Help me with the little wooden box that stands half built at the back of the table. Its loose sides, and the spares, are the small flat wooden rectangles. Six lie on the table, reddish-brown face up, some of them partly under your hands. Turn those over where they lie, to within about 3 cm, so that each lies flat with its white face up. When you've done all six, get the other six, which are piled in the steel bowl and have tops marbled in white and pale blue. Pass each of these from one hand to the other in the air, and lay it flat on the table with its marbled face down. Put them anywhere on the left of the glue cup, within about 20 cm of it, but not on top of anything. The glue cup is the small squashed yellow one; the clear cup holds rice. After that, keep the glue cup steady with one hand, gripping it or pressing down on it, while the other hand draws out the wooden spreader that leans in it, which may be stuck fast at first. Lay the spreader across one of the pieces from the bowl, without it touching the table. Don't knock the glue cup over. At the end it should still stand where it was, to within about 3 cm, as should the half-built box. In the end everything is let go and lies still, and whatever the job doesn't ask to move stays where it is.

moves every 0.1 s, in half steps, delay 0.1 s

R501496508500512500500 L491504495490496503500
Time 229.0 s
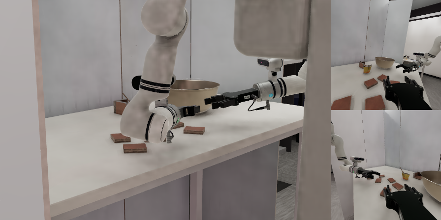C512 R531566573404518477477500597063e607506566 L511565545524510597597487478063e499504466

R502494517499522502500 L483510489481490505500
R499490517499538504500e517516396 L458512485465482505500
R498486532499552502500 L449518477453478508500
R495478547499564502500 L446518478451476510500
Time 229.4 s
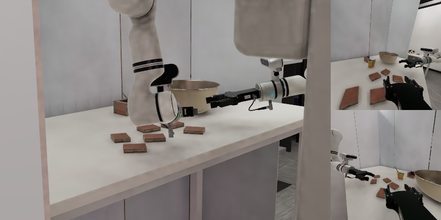C512 R531566577402518493493499600063e610508551 L508568541514529595599488489063e484494470

R496476556494570501500e584472382 L448518479454476509500
R492478552489572494500e564464395 L456518478458478508500
R496492553488566486500 L458516479461480507500
R483500548484548475500 L468512482468482505500
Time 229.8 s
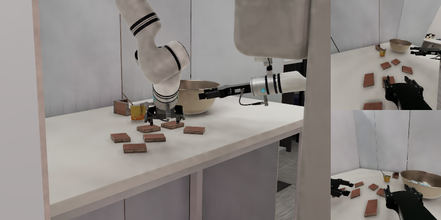C512 R527561585409521535535499594063e623504531 L498572536496559581599495509063e473481476

R464506538478536467500 L474508487475486506500
R455504521480506464500 L483506492485492503500
R448520494470484464500 L490504497493494502500
R457514494485464465500 L494502498
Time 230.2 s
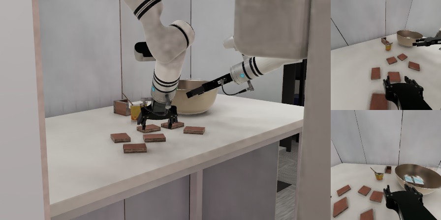C512 R519562592423547543550501587063e625503533 L494574534487570570598500518063e471476481

R464514487490452471500
R477514490497448475500
R484514495500448477500
R490516500502446478500
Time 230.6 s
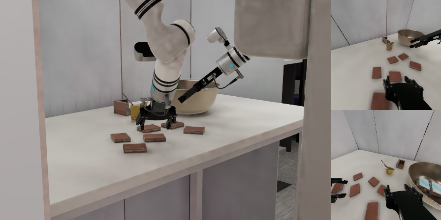C512 R512566587425565513519502598063e624499570 L493574534486570570598500519063e471476481

R491510505504446483500
R491504511506448487500
R485500516509450489500
R476490524514456498500
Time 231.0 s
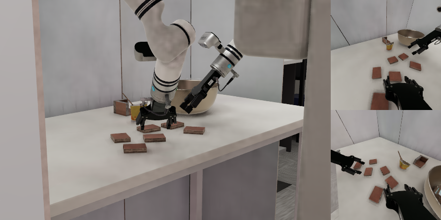C512 R514573581436576484479504598063e606476602 L493574534486570570598500519063e471476481

R463476511506466502500
R496506489502454491500
R508520486506436487500
R520532478511424480500e427518473
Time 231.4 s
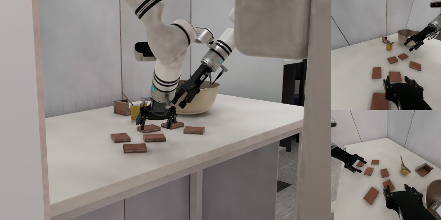C512 R507569583439574473460500592063e590466606 L493574534486570570598500519063e471476481

R525532482511436483500e438526469
R511516480503460492500
R502506484500484497500
R497500490
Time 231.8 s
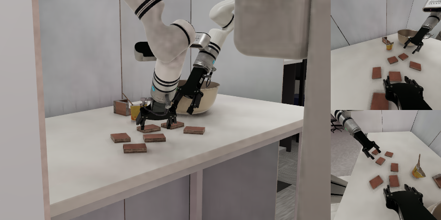C512 R510574581458581458430500571063e580469601 L493574534486570570598500519063e471476481

hold
hold
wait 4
R494506495
R487510490
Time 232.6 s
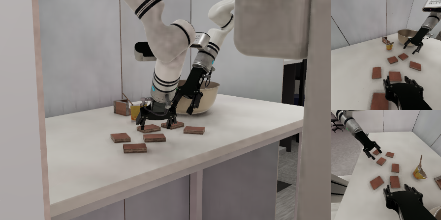C512 R510574580458581458429500571063e579470600 L493574534486570570598500519063e471476481

R484522482
R482532481
R487532482e492550465
R491530483e496548466
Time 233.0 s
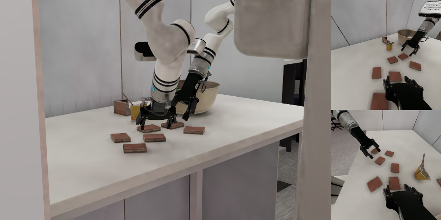C512 R506578579458581459430499571063e576474596 L493574534486570570598500519063e471476481

R509530489
R503516487
R499506494499500502494
R500502497499500502494
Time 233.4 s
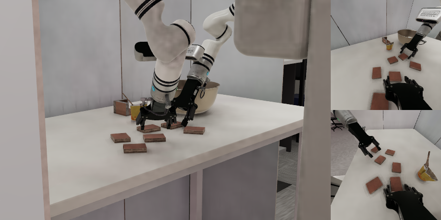C512 R506582577459581459429500571062e575480592 L493574534486570570598500519063e471476481

R500500497497500500488
R500500497498502499488
R497500495500500500488e507504501
R500500500500500500488
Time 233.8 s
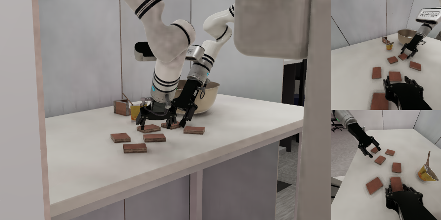C512 R506582577458581458429500571047e575481592 L493574534486570570598500519063e471476481

R507496501500500500488
R502486497500498500488
R499476504513480518494
R493470505525460536494
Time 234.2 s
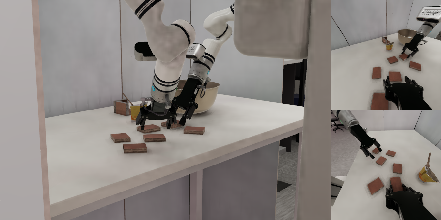C512 R506580576458580458426497567042e578480594 L493574534486570570598500519063e471476481

R495472506537444550494
R491476508547434560504
R490480503551434561500
R487482500554436561500
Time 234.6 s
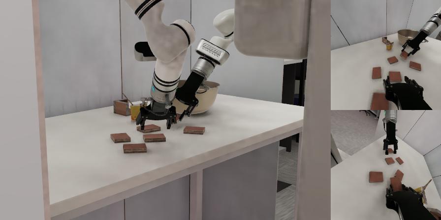C512 R505575576447574459416451521042e588481597 L493574534486570570598500519063e471476481

R484484498558438559500
R484486495561442559500e546548468
R481486492564444558500e544552458
R486494489566446558500
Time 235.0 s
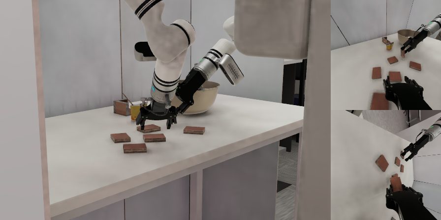C512 R501572575432563462459425448042e598490592 L493574534486570570598500519063e471476481

R482492488569448558500
R480494489570452556500
R479496491574456554500
R480502489576460553500
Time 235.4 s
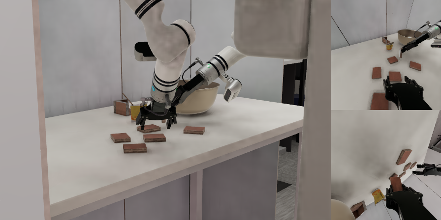C512 R497570573421552466516463408042e601498583 L493574534486570570598500519063e471476481

R486504492557470541500
R491506493539480528500
R491500498519492515500
R496498499
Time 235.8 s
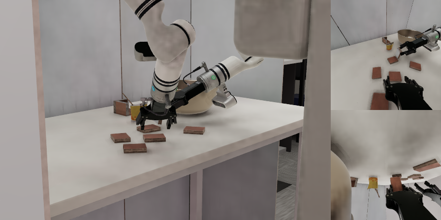C512 R495571572417544467536499407042e600502577 L493574534486570570598500519063e471476481

R498496506
R499500507
R498500509
R498500509
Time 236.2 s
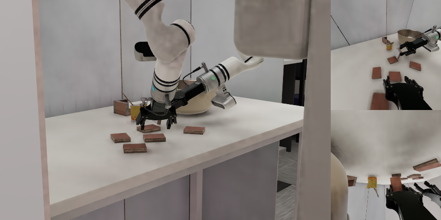C512 R495571572416544467536500407042e599502576 L493574534486570570598500519063e471476481

hold
hold
hold
R502504501500500500509
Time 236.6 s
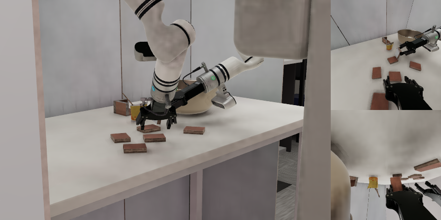C512 R495571572416544468536500407042e599502576 L493574534486570570598500519063e471476481

R502512501
R506518502
R507518501
R519518505501500496500
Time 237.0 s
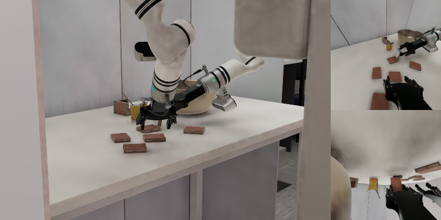C512 R495573573416543468536500407043e598502576 L493574534486570570598500519063e471476481

R531520509503500490500
R537520514504500488500
R538518517506500489500
R532516515506500489500
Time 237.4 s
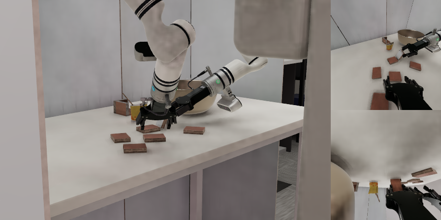C512 R500576574418548468536499407043e601502576 L493574534486570570598500519063e471476481

R532520515507500488500
R527522514506500489500
R521520512505500491500
R511512506502500494520
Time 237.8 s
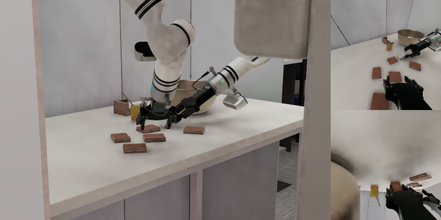C512 R505579576422554470536500407043e605501578 L493574534486570570598500519063e471476481

R506506505501500498520
R503502502500500500514
hold
R502488501498502499500
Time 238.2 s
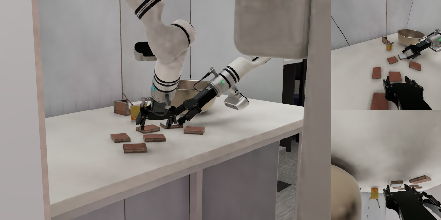C512 R506580577423556470536500407062e606501579 L493574534486570570598500519063e471476481

R502478501497504498500
R505464509481522485495
R507472511481524485495
R506464518482526483495e530456552
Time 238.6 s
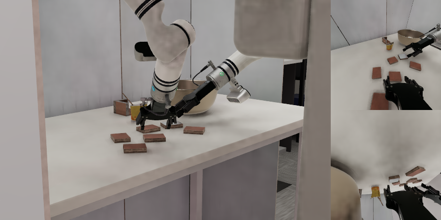C512 R506574576423557471526487404059e610498582 L493574534486570570598500519063e471476481

R508476512480524484495e520460549
R503464528481528485495
R510472523472534480495
R503462525477532481495
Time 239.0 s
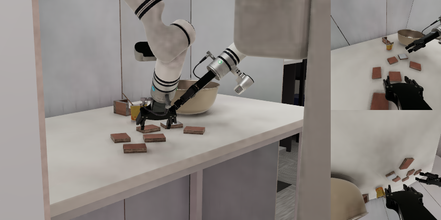C512 R507568577426563476502465406053e613488593 L493574534486570570598500519063e471476481

R506468528474536482495
R505448545465554480495
R511442560450574470500
R500424592448590472500e433352539
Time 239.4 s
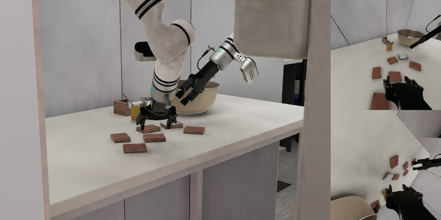C512 R511563578431570481462443427047e604469606 L493574534486570570598500519063e471476481

R499432594450592473500
R524462573443596472500
R527466578433612472500e498430503
R531472589433622475500e500438500
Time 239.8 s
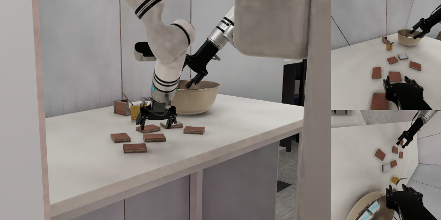C512 R512553593436577494425437481046e597448610 L493574534486570570598500519063e471476481

R533476593433628478500e498446499
R530486591438624484500
R528494586448618489500
R526508580459606493500e520526503
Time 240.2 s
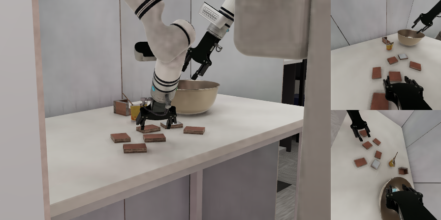C512 R517549610448585507440458568046e596441610 L493574534486570570598500519063e471476481

R524516573464602497500e529556505
R541546564464606497500
R535552556469606501500
R520560539475602506500
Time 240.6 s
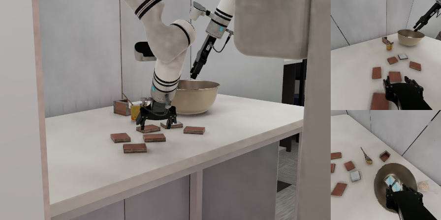C512 R522553626460589521512483598046e598449610 L493574534486570570598500519063e471476481

R516570531477602507500e478592483
R511562512482578506500e481582479
R512554497488558506500
R502530494495528503500
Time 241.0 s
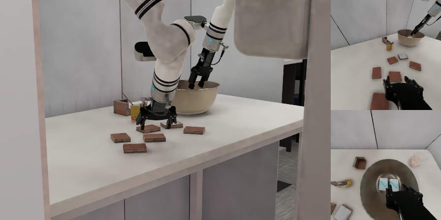C512 R524564632472591530571499570046e595463608 L493574534486570570598500519063e471476481

R501510496
hold
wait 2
L499502507
L498506516498502499500
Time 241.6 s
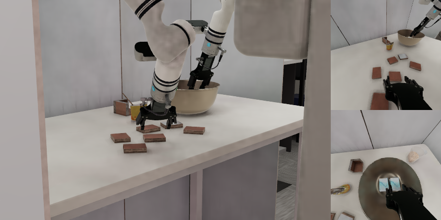C512 R524567632473591531576500565046e593466606 L493574534486570570598500519063e471476482

L496516525
L493524528
L499524517
L502522507
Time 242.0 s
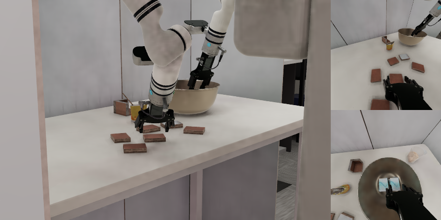C512 R524566632473591531576500565046e594466606 L492578538487571569598500518063e472476484

L502522501
L503520500
L501514498
L502512497
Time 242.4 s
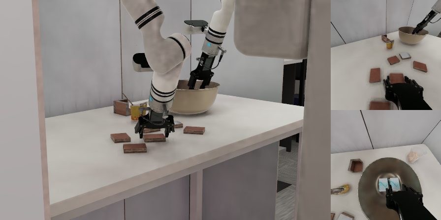C512 R524566632473591531576500565046e594466606 L492581539487571569598500518063e474479484

L501508498498500499494
L501504498498500499494
L500502500498500499488
L500500500500500500488
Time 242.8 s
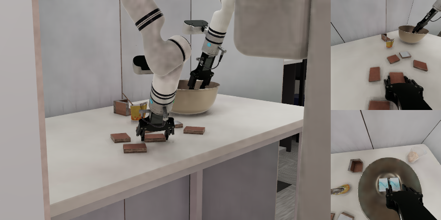C512 R524566632473591531576500565046e594466606 L492583539488571569598500518056e474479484

L497492500500500500488
L498484499501498498494
L496478502507480482494
L496476502510462465494
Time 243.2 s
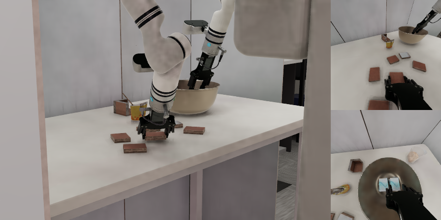C512 R524566632473591531576500565046e594466606 L493580539488571570597493524055e473478482

L496480499515446446504
L496484499518434433500
L494488501519430428500
L496488502520430427500
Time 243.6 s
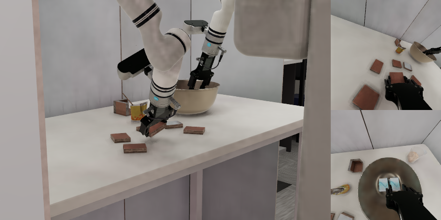C512 R524566632473591531576500565046e594466606 L493576541488567573562447558055e471479471

L495490503520434427500
L493490505520436427500
L494492508520436427500
L494496508520436424500
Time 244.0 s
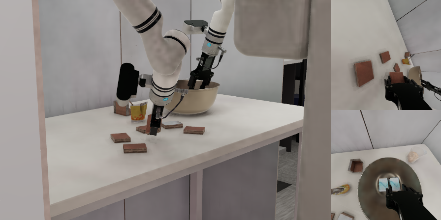C512 R524566632473591531576500565046e594466606 L493574542487563577500422563055e473483460

L495498509521438422500
L497500510521440422500
L500502513522442421500
L500504513522444421500
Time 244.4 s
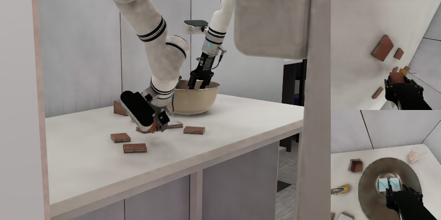C512 R524566632473591531576500565046e594466606 L491573545486557581431436533055e478487450

L501508511522446421500
L501508511522446421500
L503508505517460440500
L503508502512474456500
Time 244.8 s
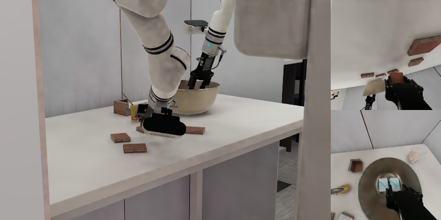C512 R524566632473591531576500565046e594466606 L491573548485551584401492487055e486493444

L500506500506488479500
hold
hold
hold
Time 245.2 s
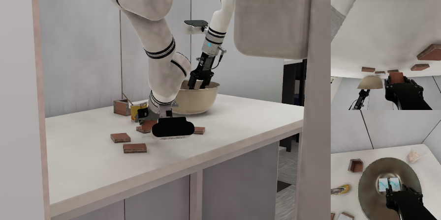C512 R524566632473591531576500565046e594466606 L491574548485550585402501482055e487494444

hold
L501508498500500500509
L501512498
L502518494
L503520492
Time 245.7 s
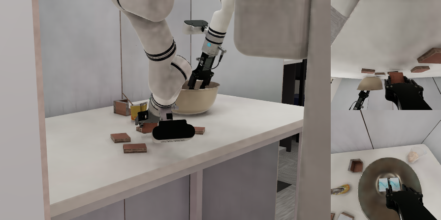C512 R524566632473591531576500565046e594466606 L491576547485551585402501482055e488494445

L505516484497502500500
L506508477496502499500
L502510468493500499500
L503514467490500500500
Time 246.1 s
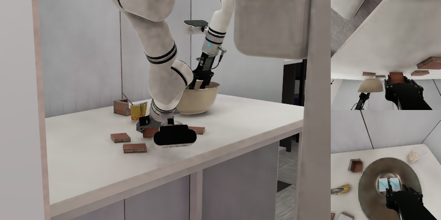C512 R524566632473591531576500565046e594466606 L492579544486552584402501482055e488494444

L504518473491500498500
L502516478494500498500
L500510484496500499514
L499508489496500499507
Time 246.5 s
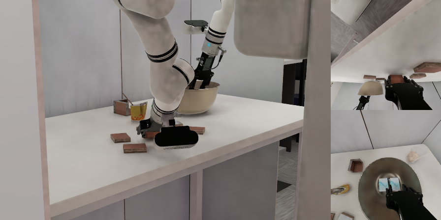C512 R524566632473591531576500565046e594466606 L493581540486556582402501482056e488494442

L498502496497500500505
hold
L498490499500500503500
L498480496499502504500
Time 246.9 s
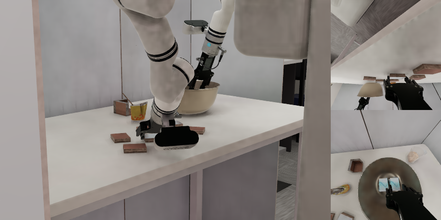C512 R524566632473591531576500565046e594466606 L493581539486557581402501483061e488493442

L495466493492522529500
L492460488486540556500
L486462479482552570500
L487470472478560579500
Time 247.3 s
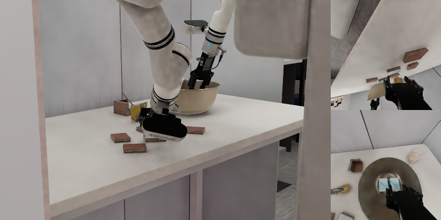C512 R524566632473591531576500565046e594466606 L493574537487559580408464512061e482487440

L482476465479562581500
L482482462480564579500
L478488460480566579500
L479488463480566579500
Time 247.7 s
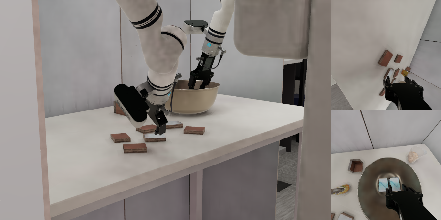C512 R524566632473591531576500565046e594466606 L490570530488563577452429551061e474479442

L480492464483564576500
L483494463484562572500
L483498463484562569500
L483500466483560566500
